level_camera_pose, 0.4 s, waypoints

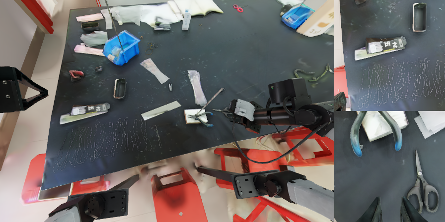R 302 447 163, -35 90 26, 31 -15 94, 21. L -295 213 121, -6 87 49, 99 1 11, 98. Camera 539, 5 92 39, 100 -5 0
R576612291465590526531485594021 L426553280494587549599501511098

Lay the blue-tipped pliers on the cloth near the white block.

R559612283474593528532481593026
